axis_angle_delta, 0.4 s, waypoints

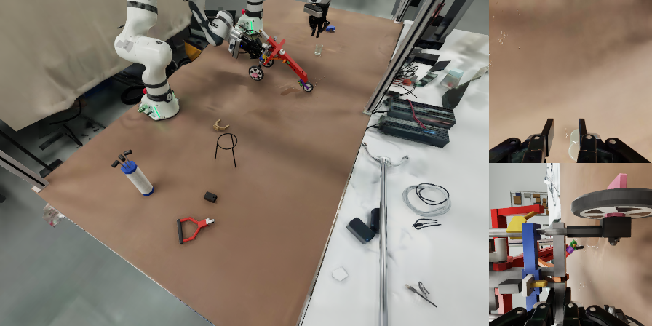R 336 20 140, 96 2 -28, -28 -1 -96, 13. L 526 321 171, 0 0 -100, -94 35 0, 31. Camera 855 -1124 852, -29 49 -82, 87 49 -2

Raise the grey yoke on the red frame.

right position: 0.1 0.2 0.4; rotation: 0.12 -0.87 0.48 0.7; gripper: 0.0
left position: 0.0 0.0 0.0; gripper: 3.0
